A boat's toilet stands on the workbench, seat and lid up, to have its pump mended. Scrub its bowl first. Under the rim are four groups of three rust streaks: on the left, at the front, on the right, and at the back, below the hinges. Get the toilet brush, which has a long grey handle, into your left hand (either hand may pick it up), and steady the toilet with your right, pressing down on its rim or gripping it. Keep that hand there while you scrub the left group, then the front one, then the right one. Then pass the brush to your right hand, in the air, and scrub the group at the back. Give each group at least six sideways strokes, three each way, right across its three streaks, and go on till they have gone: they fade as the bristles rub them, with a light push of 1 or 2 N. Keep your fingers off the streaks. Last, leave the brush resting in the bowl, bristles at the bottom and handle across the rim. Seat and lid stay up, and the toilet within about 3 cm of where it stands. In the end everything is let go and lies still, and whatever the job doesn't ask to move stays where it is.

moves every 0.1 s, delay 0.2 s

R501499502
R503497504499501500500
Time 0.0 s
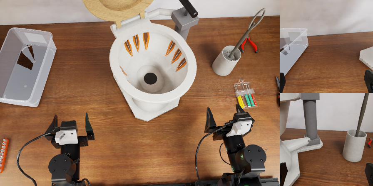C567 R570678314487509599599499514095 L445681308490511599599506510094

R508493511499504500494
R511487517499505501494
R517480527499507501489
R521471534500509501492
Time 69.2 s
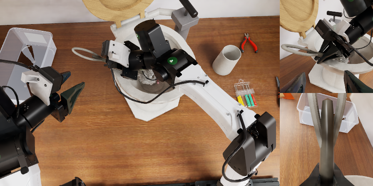C567 R474655341416551520508476597012 L462628315560527575578498438046

R498502499
R498502499
R499502499
R499502498
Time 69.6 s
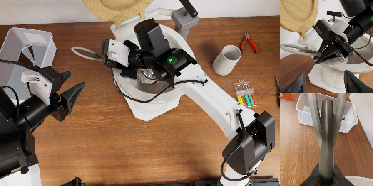C567 R474655342416551520508475597012 L462628315560527575578498438046

R499502498
R499502498
R499502498
R499502498
R499502498
R499502498499499500517
R499502498499499500517
R500501499499499500513
R504495502
R505494503
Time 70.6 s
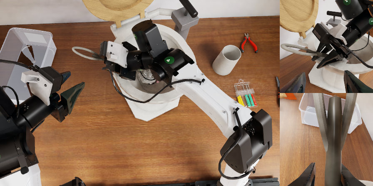C567 R473657341416551517506478597027 L462628315560527575578498438046

R505494503502502500500
R513490502501503500500
R520486501501503500500
R539476495500505499509
R558466492499506500509
R573458488498510502511
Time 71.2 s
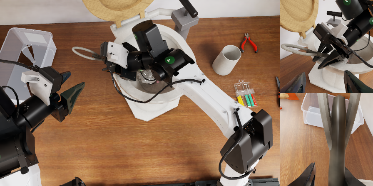C567 R474657340416552516505480598029 L462628315560527575578498438046

R577456484497512503507
R574462479495513503509
R570468479493514503506
R552478482494512503505
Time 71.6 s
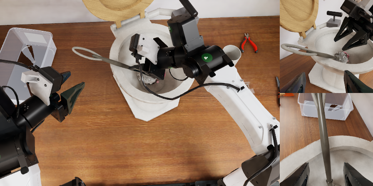C567 R498646338420555523517485597043 L462628315560527575578498438046

R537485486495510503500
R519494489496505503500
R510499493497503502500
R505500494498502502500
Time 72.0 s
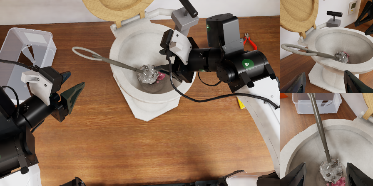C567 R514639334422555530530490595049 L462628315560527575578498438046

R504499494
R504498494
R504496495
R504495496
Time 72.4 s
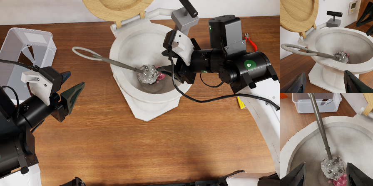C567 R515640334422555530531492595049 L462628315560527575578498438046

R503497498
R501499500
hold
hold
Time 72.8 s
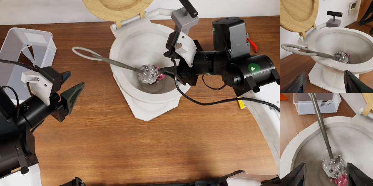C567 R516638332422554531532493594049 L462628315560527575578498438046

hold
hold
hold
hold
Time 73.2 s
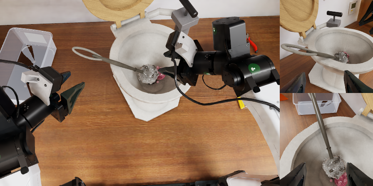C567 R516638332422554531532493594049 L462628315560527575578498438046

hold
hold
hold
hold
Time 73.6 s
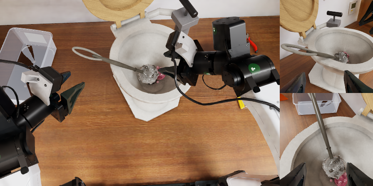C567 R516638333422554531532493594049 L462628315560527575578498438046

hold
hold
hold
hold
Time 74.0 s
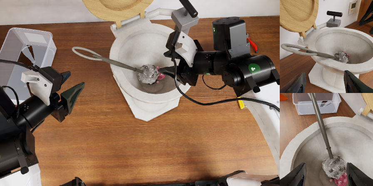C567 R516638333422554531532493594049 L462628315560527575578498438046

done
